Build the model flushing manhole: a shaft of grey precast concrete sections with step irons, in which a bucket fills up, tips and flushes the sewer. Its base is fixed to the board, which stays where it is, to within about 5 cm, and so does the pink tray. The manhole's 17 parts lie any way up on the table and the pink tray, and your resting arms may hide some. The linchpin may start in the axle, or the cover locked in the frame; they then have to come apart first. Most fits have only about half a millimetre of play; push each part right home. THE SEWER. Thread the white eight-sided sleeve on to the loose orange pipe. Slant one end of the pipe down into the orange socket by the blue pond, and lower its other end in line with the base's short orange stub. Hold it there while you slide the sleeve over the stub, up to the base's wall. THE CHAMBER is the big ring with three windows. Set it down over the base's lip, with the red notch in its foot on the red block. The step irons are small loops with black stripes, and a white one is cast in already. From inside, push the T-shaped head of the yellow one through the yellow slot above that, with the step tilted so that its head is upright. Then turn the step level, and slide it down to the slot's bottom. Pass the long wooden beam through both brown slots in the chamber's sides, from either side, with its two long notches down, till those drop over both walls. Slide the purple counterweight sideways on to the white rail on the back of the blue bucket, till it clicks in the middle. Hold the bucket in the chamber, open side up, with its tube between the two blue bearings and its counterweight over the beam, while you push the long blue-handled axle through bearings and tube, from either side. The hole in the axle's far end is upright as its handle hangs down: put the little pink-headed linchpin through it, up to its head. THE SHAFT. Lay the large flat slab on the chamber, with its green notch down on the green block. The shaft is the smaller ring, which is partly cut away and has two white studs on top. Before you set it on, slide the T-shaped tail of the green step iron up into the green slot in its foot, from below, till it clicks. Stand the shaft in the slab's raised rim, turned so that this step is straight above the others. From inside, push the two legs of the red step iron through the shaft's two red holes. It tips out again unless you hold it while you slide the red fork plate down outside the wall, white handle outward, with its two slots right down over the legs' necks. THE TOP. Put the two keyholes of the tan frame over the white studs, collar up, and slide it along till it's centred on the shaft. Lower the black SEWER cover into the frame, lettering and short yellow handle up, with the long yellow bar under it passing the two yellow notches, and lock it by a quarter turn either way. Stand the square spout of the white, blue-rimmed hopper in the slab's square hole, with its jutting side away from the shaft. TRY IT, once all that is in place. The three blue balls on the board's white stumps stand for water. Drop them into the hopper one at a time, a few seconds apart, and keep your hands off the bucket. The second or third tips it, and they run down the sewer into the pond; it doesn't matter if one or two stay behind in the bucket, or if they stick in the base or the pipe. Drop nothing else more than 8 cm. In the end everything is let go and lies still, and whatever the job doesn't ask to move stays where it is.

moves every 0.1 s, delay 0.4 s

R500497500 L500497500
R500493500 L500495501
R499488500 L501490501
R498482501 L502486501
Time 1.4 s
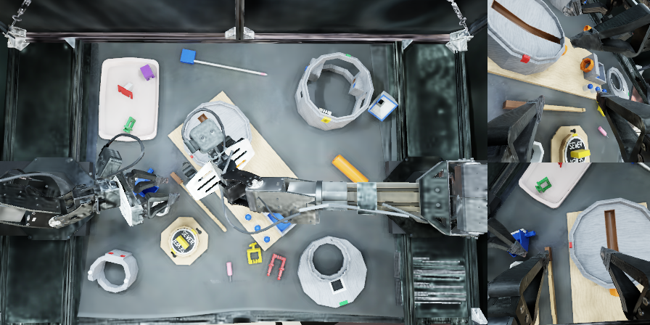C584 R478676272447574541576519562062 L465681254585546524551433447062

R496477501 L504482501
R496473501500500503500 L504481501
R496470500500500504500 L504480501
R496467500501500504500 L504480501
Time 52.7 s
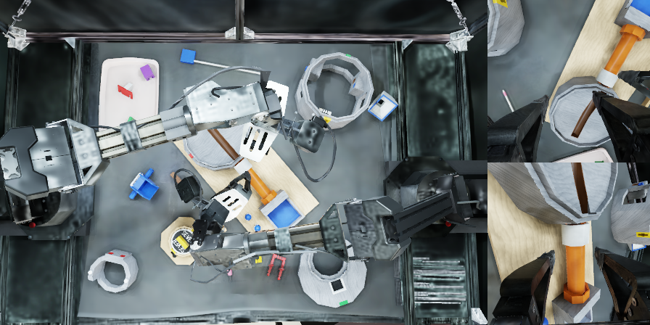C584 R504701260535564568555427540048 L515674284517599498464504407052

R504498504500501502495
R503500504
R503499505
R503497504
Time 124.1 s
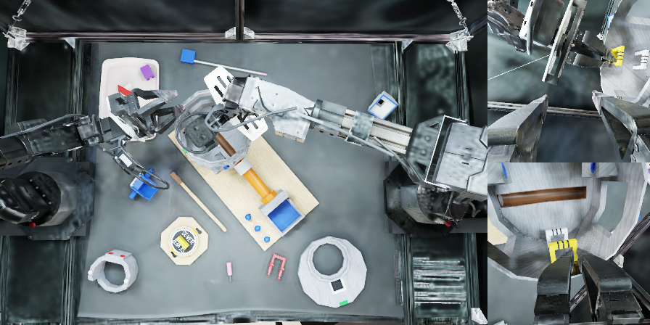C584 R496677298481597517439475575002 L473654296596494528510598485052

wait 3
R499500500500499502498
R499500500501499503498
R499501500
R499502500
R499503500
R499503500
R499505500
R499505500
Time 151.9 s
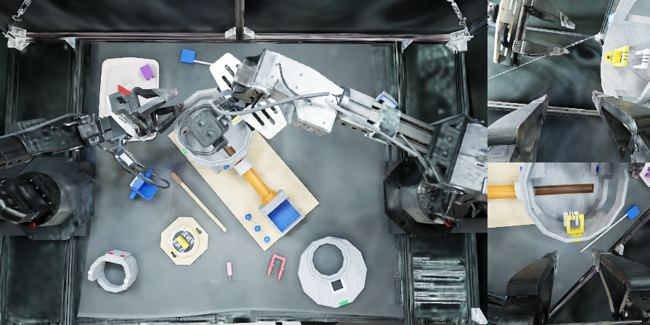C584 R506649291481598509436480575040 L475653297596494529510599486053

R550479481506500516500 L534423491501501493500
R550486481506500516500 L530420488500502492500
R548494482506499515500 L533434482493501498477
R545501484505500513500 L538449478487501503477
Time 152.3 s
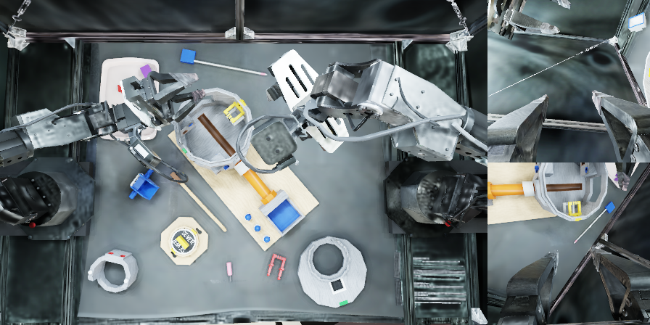C584 R524630284457588518444458572040 L489630298596488527515598490053

R534507488504500510500 L538494475482501513487
R524512491503500506500 L535533477480500520500
R510514496 L528560478480499525500
R501514500 L523566475481499526500
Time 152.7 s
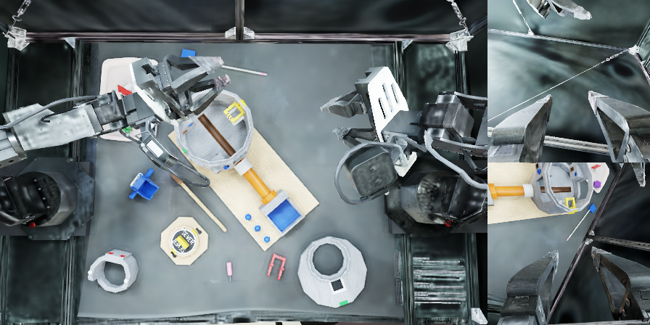C584 R542623277438575524455441567040 L501612293596493527513597480031

R496515502498501497500 L515567470482499526500
R495514502498501497500 L509566467483499526500
R495514503498501497500 L502564462487500527500
R495514503498501496500 L497563460487500528500
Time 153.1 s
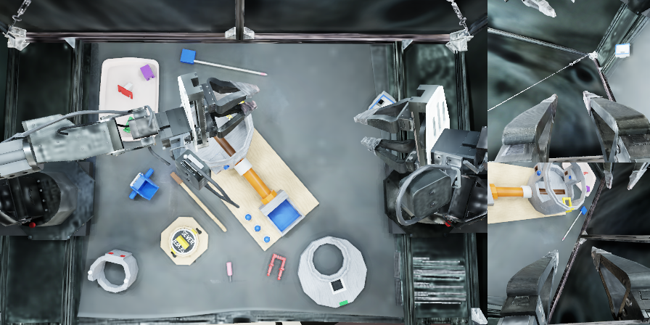C584 R547623275434570526458437565040 L510631286593524527488590459030

R496512502499501497500 L490559456487500529500
R498508501 L484557455487499529500
R499503501 L478552453489499529500
L474548452490500530500
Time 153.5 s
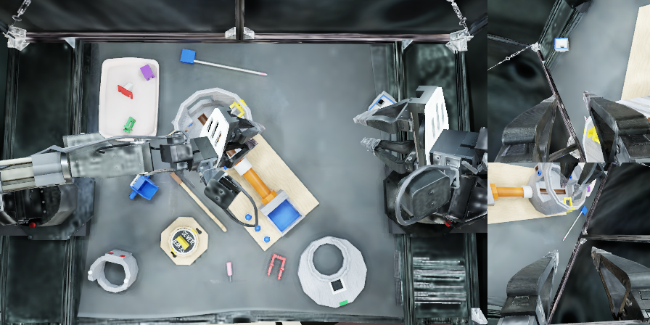C584 R547625275434571525457437565040 L511657275578560520460571441030

L469542453492500529500
L466537455493500528500
L464534457495501527500
L462533459496501527500
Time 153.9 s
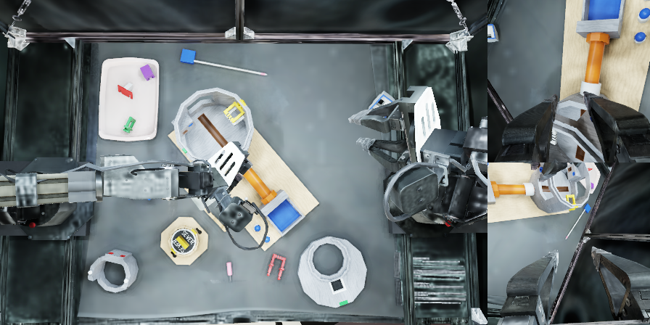C584 R546626276436572526457439566040 L503680259549587509439541432030

L468526466497501522500
L475520474498501517500
L488509486499501509500
L497501493
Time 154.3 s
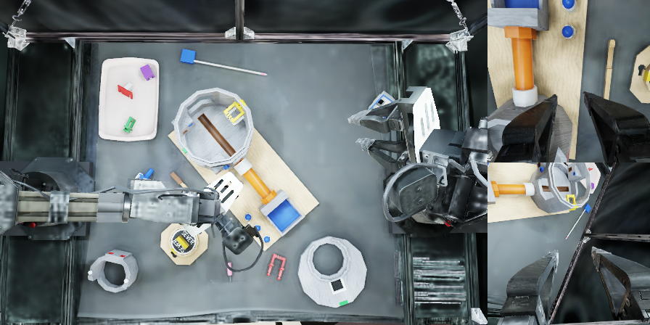C584 R546626276436572526457438566040 L489695244514599502430512429030

L502495497
L503495497
L503495497
L504494497
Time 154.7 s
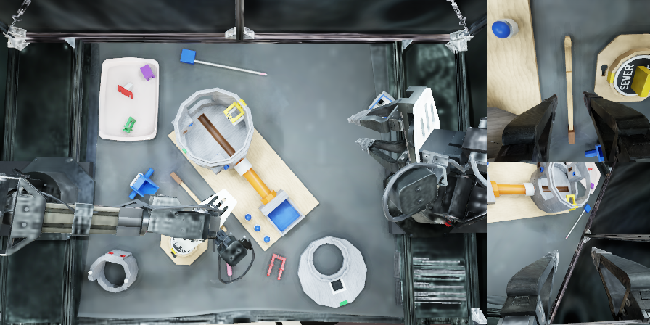C584 R546626276436572526457438566040 L482702238498600500429499429030

L503494498
L502496499
L501497499
L501497500
L501497500
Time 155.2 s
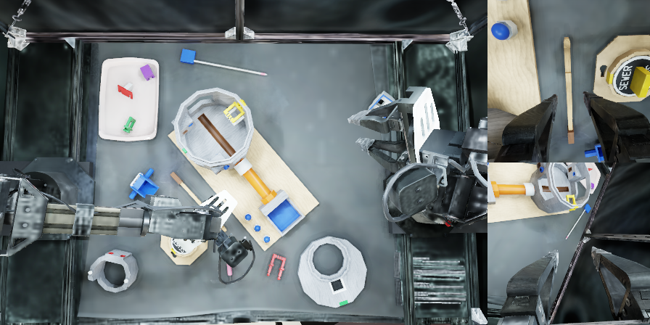C584 R546626276436572526457438566040 L482701238498600500429499430030

L501497500
L501498500
hold
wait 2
L500506500
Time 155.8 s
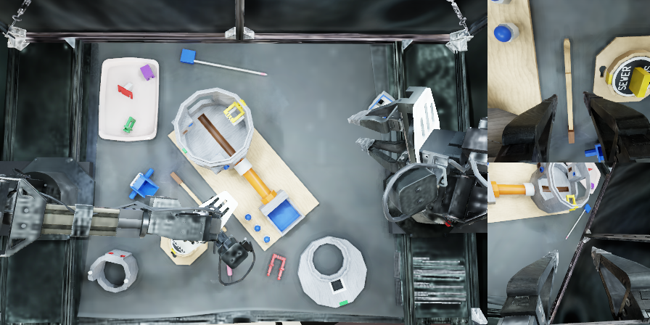C584 R546626276436572526457438566040 L483700238499600500429499430030

L500512500
L499517500
L496521500
L494521501
L493520501
L493516501
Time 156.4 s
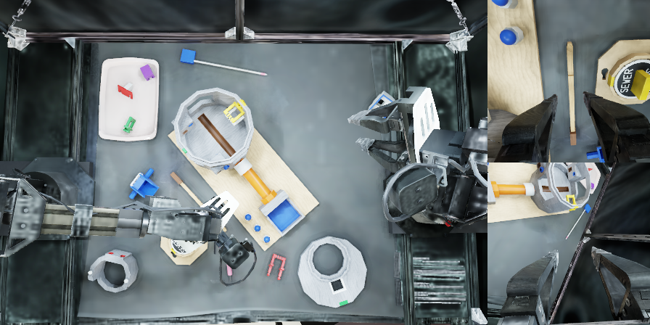C584 R546626276436572526457438566040 L484701237502600500429501430030

L493515501
L493516501
L493518501
L493517501
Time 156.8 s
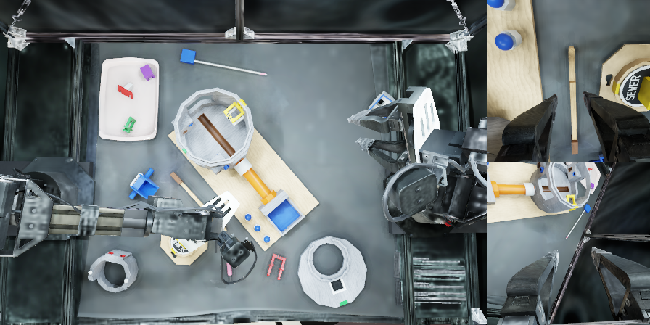C584 R546626276436572526457438566040 L484705237502600500429501430030

L493514501
L493512501
L492510501
L493510501
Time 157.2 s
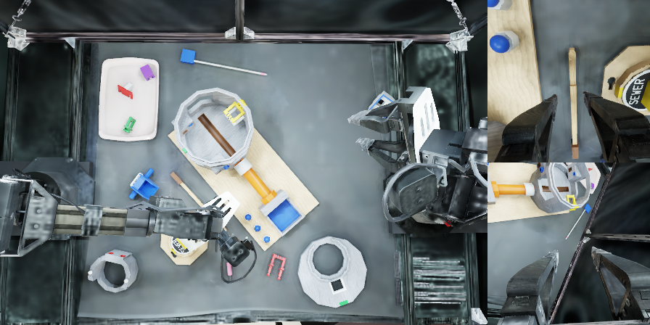C584 R546626276436572526457438566040 L485707237502600500429501430030

L493510501
L493509501
L494506501
L497504500
L498502500
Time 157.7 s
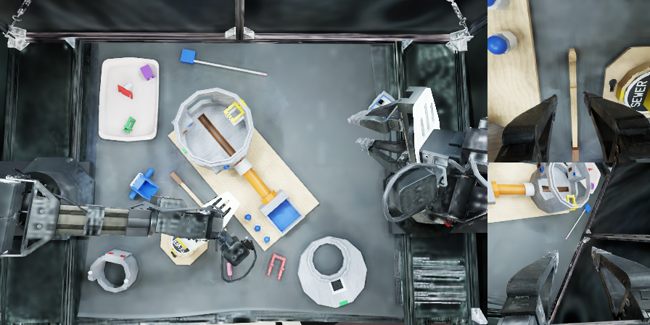C584 R546626276436572526457438566040 L484708237501600500429501430030

L499502500
hold
hold
hold
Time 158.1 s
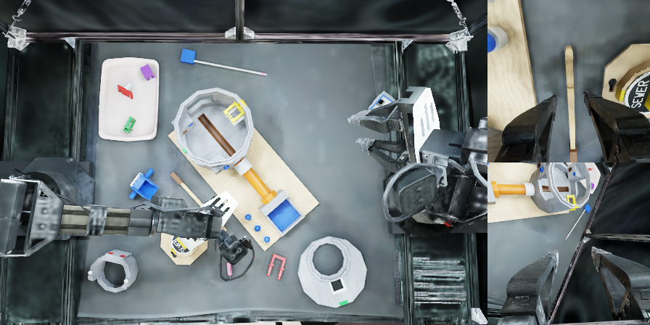C584 R546626276436572526457438566040 L483710238499600500429500430030

hold
L500500500500500499470
L500500500500500499470
L500499500500500499484
L500499500500500500493
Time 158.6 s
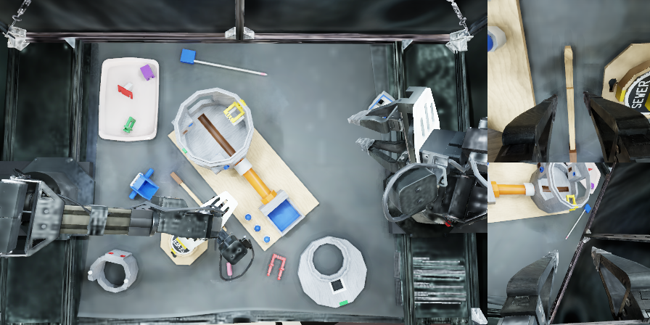C584 R546626276436572526457438566040 L483710238499600500429500430030

L500499500500500500493
L500499500500500500493
hold
hold
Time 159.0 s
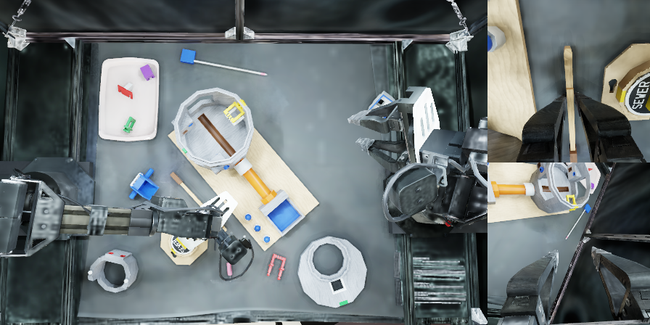C584 R546626276436572526457438566040 L483710238500600500429500430007

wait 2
L501496499
L501494498
L502483495499501499493
L503473492499502498493
L503458476498507498493
L501448461497512498493
L496445448496517499493
L492446444496519499493
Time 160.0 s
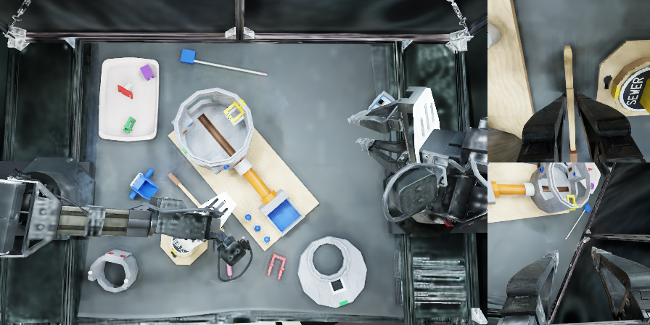C584 R546626276436572526457438566040 L481707237498600500428498430007

L489455461504522500493
L487461479512526501493
L496477513523526502493
L506489540531524502493
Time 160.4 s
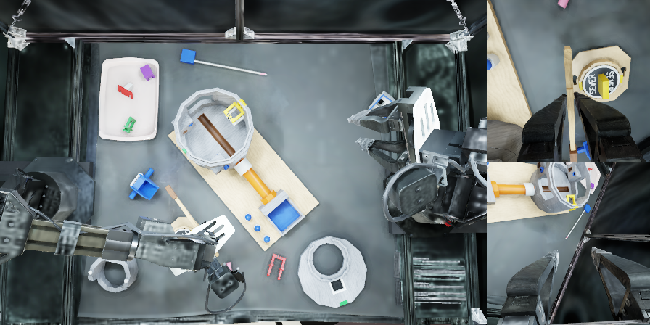C584 R546626276436572526457438566040 L479691221497600497417496444007

R490497495496496497500 L515493555537522502493
R480494490492492495500 L519492556539521502493
R462489481486485492485 L523484550540521502493
R450483475482479491485 L525478545540521503493
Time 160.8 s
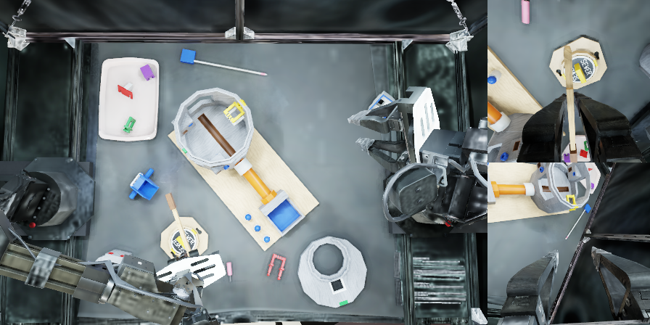C584 R546626276436572526457438566040 L475682221496597522404502473007

R443482471480473492491 L527471538541520503493
R441480470479469495500 L529466532542520503493
R447475470479469498500 L531460521542519502493
R454470470480471500500 L532455512543519501493
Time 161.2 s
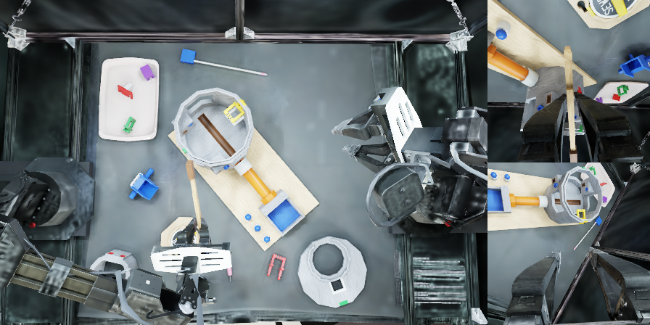C584 R535625269441581503440454565026 L482677240505577564400506500007

R471464466483478499500 L531454500541517500493
R484459462486485497500 L529454492540516500493
R490474462491490498500 L523463488533513499493
R492494464495493499500 L517471486526510499493
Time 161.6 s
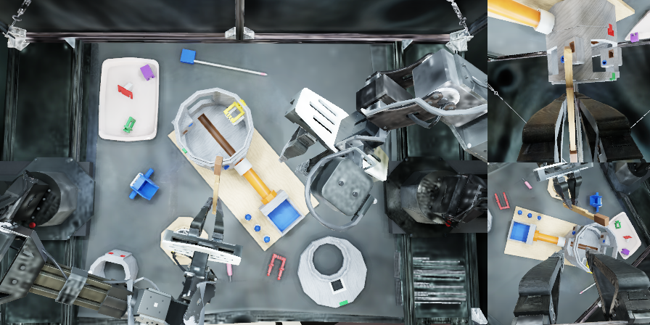C584 R515618258453580462417473548025 L492663249522538590403498525007

R496500477498496500500 L510484490515506499493
R499498489 L505493495508503500493
R501497497 L503499498504501501493
R502496499 L502500500503500501493
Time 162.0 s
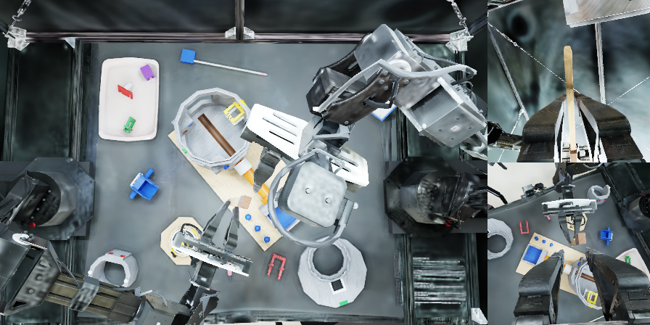C584 R509612245462575446410483539025 L501649245538499592408486538007

R503495499
R502495499
R502495499
R502496499
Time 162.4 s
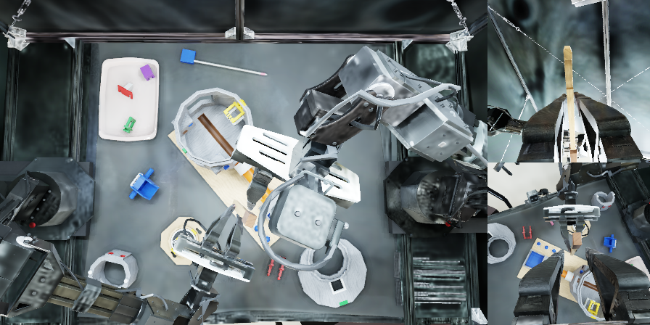C584 R508612244463575445409484538025 L501648245540496592409485539007

R502496500
R502496500
R502497500
R502497500
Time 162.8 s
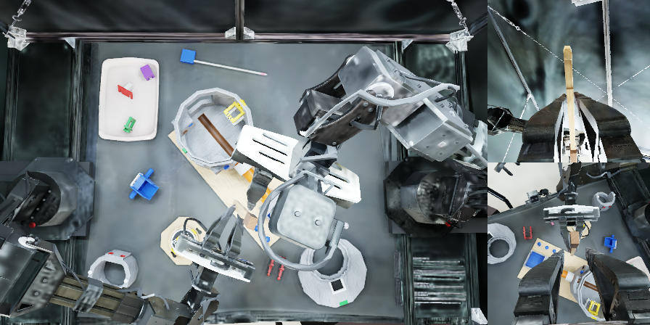C584 R508612244464575445409484538025 L501648244540495592409484538007

R501497500
hold
hold
hold
hold
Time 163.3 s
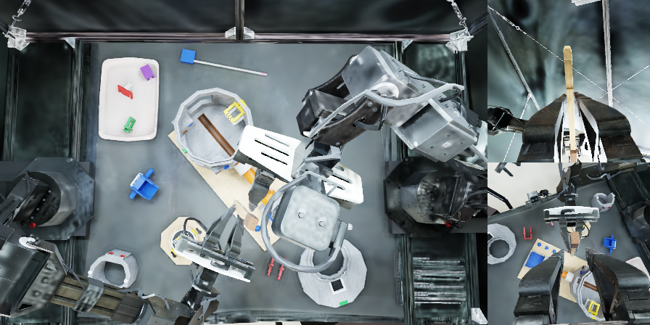C584 R509611243463575445409483538025 L502648244540495592409483538007

R498504498
R495508495500500501500
R494512491
R494515490
R495515490
R496513491
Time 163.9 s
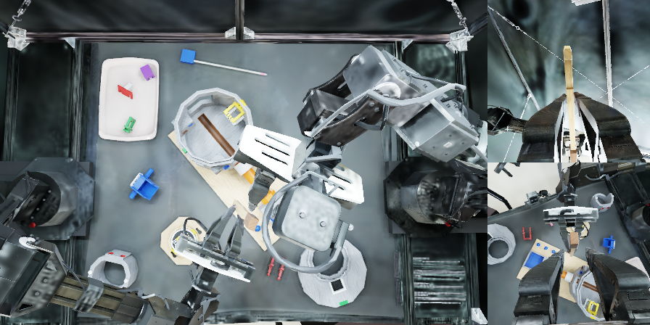C584 R508611243462574445410482539025 L502648244540495592409483538007

R497510494
R498509494
R498510493
R498511492500499499500
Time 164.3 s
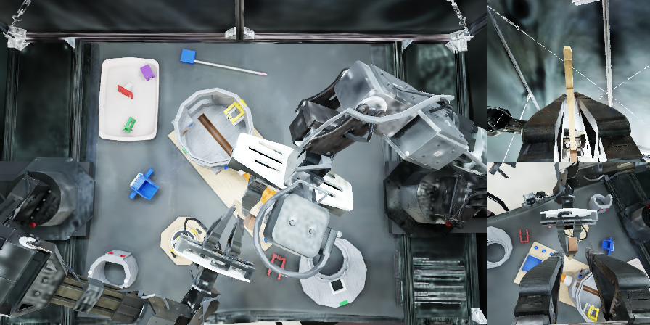C584 R506615241461574446410482540025 L502648244540495592409483538007

R497511492
R499509493
R500507495
R501506496
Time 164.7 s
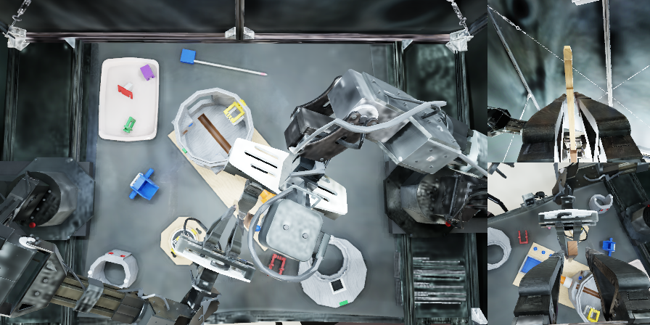C584 R505616240461574445410482540025 L502648244540495592409483538007

R501505497
R501504497
R501505497
R501504497
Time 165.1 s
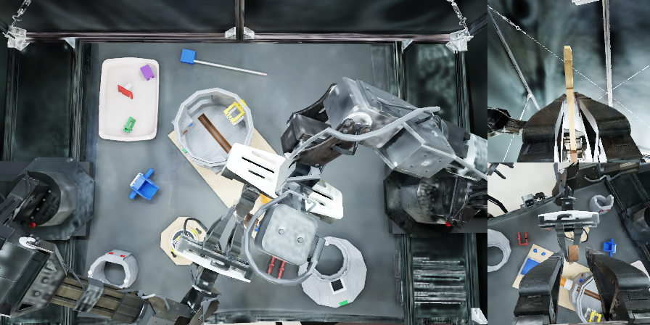C584 R505617239461574445410482540025 L502648244540495592409483538007

R500503498
hold
hold
hold
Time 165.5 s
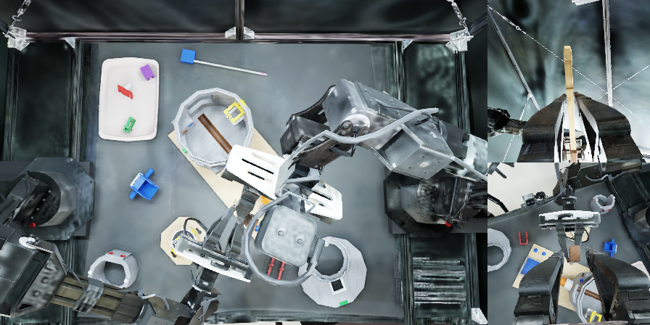C584 R505618238462574445410482539025 L502648244540495592409483538007

hold
R500500501500500500475
R500500501500500500475
R500500500500500500488
R500500500500500500489
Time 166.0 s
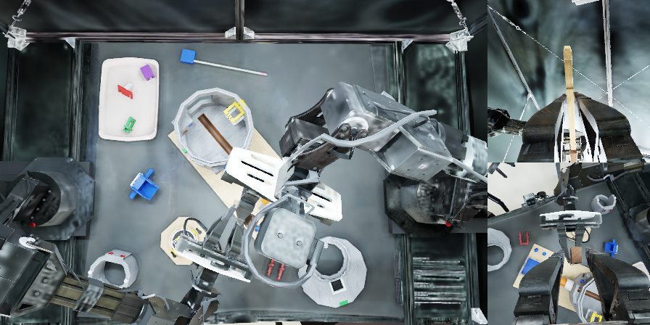C584 R505618238462575445410482539025 L502648244540495592409483538007

R500500500499500500489
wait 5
L500500500500500500516
L500500500500500500516
L500499500500500500512
hold
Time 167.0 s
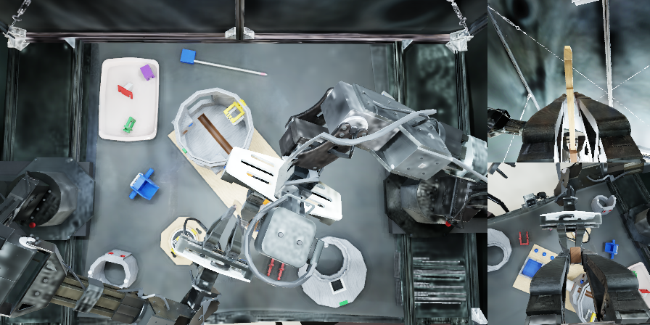C584 R505618238462574445410482539011 L502648244540495592409483538007

hold
hold
hold
L498500495
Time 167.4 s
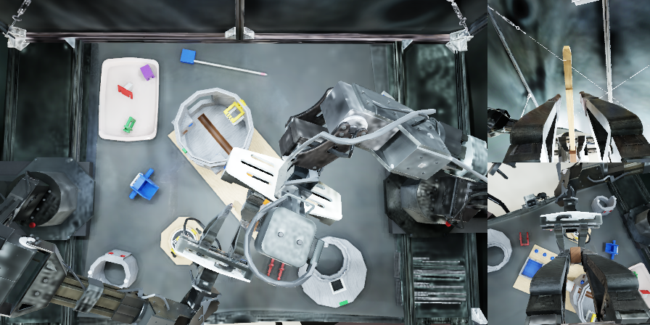C584 R505619238462574444409483539011 L502648244540495592409483538022

L496500490
L494501485
L493501483
L494503483
L495502486
L497502489
L497502489
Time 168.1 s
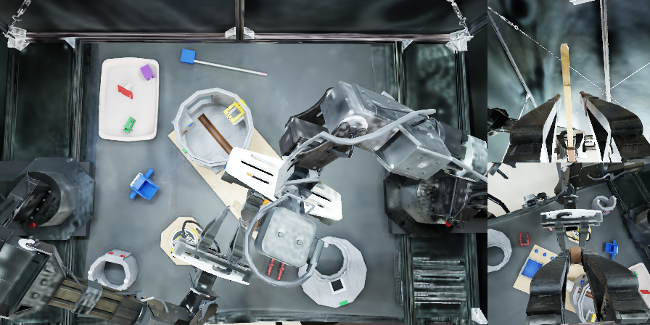C584 R505619238462574444409483539011 L500648242539495592409484538022

L497503489
L496503488
L497503489
L498502492
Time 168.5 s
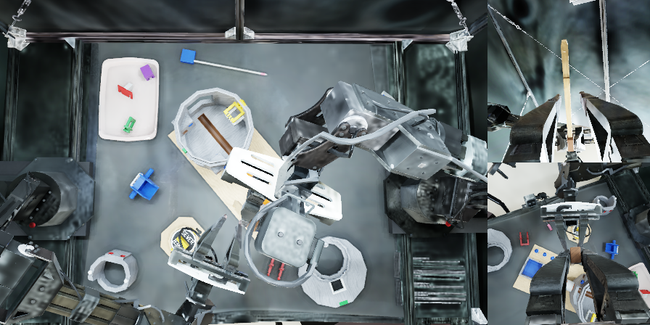C584 R505619238462574445409483539011 L499648239539495592409484538022

L499501494
L499502496
L499502495
L499502495
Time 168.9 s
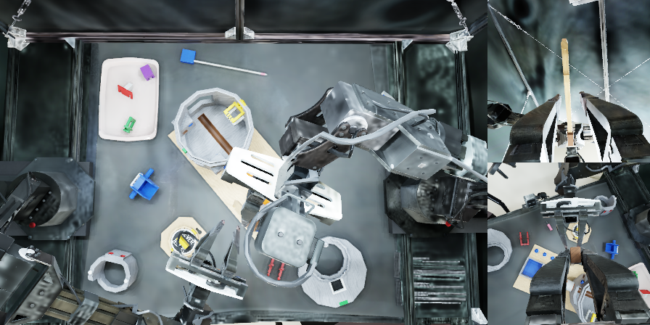C584 R505619238462574445409483539011 L498648237539495592409484538022

L499502496
L500502497
hold
hold
hold
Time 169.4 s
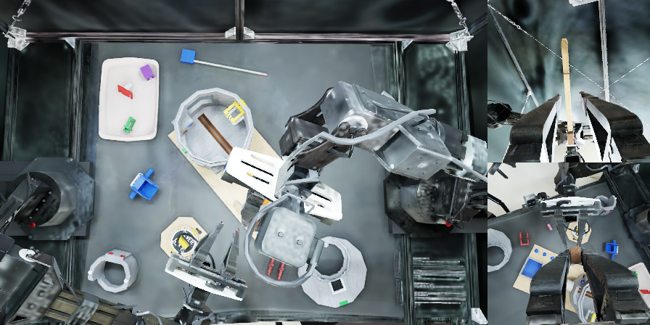C584 R505619238462574445409483539011 L498648236539495592409484538022

hold
R502511495504499497490
R504523491507498494490
R509543480514495490490
R513558475520494487490
R520567473527491486490
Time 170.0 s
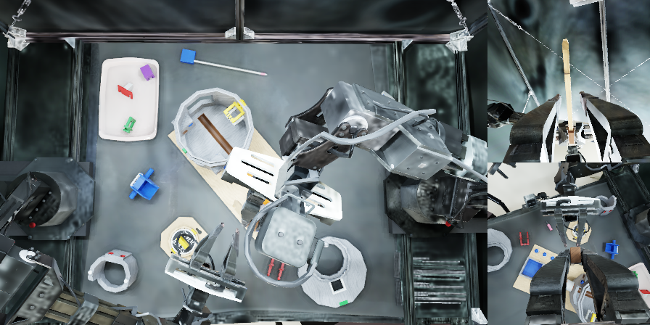C584 R505619238462575446409483539011 L498648236540495592409483538022

R526568475531488486490
R531565480536485489490
R533562485540482492490
R531552490541479496490
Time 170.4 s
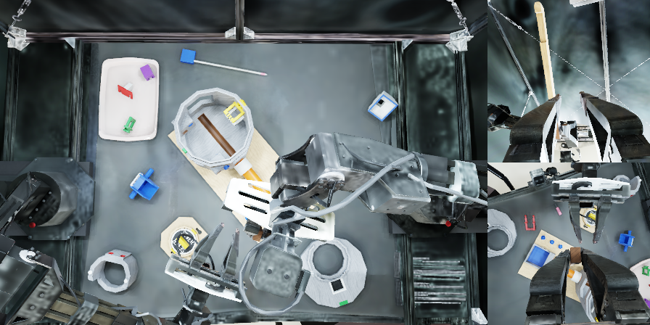C584 R510637231478590462405488528011 L498649236540495592409483538022

R529543492541476499490
R523530495540474503490
R518522495538472506490
R512513492536470509490
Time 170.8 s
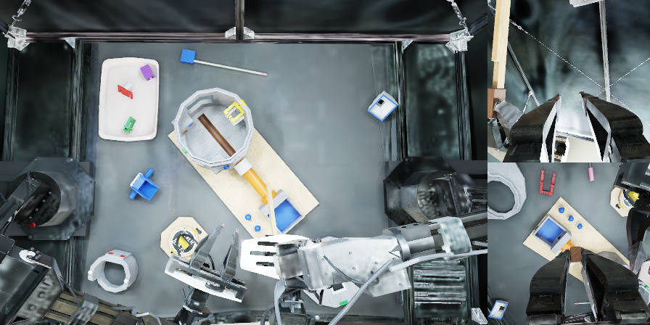C584 R521659224492600504400492501011 L498649236540495592409483538022

R509507488535468511490
R499518490529471511490
R490533495524475511490
R482548511515485506490
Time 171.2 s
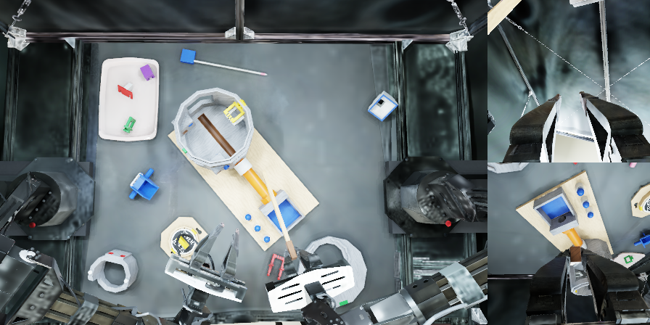C584 R529668221478588542407495464011 L498649236540495592409483538022

R478559522509492502490
R481545525505497499490
R485529524503499499490
R492515514503500499490 L498501509495496496500
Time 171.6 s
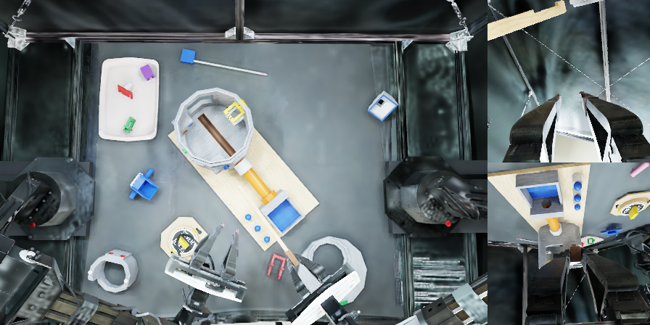C584 R527676219453570553423497436011 L498649236540495592409483538022

R497509507503500499490 L495503519490492493500
R499506504503499499490 L489508533482484487500
R499505504 L485511544476478483500
R500505504503500499490 L481512547474473479500
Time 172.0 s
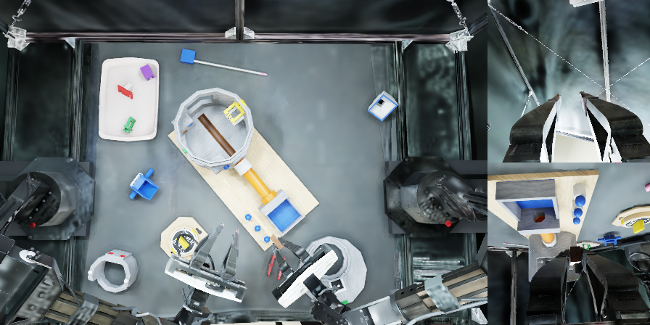C584 R522687225451569553424497435011 L498649236539496592409484538022

R500504503 L478512544473471477500
R500503503 L477512537474470476500
R500501502 L477512532474469475500
L478511525476468475500
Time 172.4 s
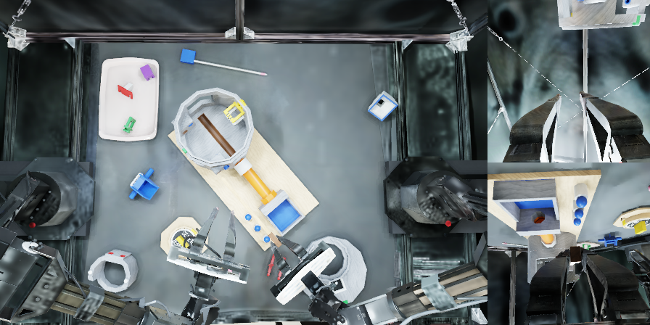C584 R521688226451569554425499434011 L493654247519514597402509518022

L478511521477467475500
L481511515478466476500
L483511511479465476500
L486512506480464477500
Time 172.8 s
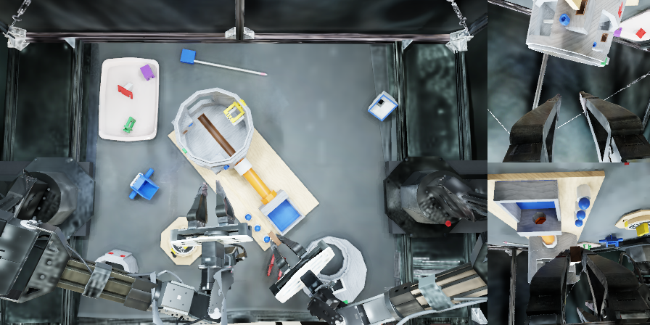C584 R521688226452568555425500434011 L486659258491541591410536475022

L488511503481463478500
L492510499482462479500
L495509497482461479500
L499506494483461480500
